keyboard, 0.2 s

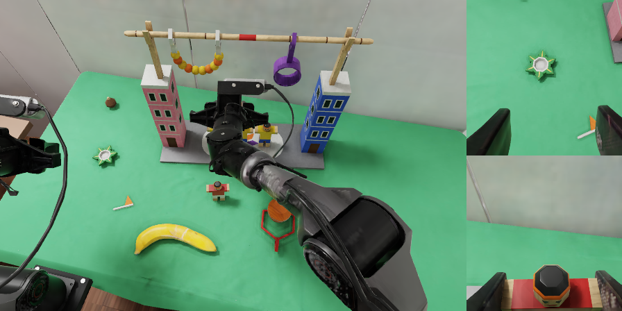R -7 555 459, 2 52 86, 100 1 -3, 53. L -341 454 282, 7 77 64, 99 1 -11, 51. Camera 724, 0 86 51, 100 0 0

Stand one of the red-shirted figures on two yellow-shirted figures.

R> f6 x41
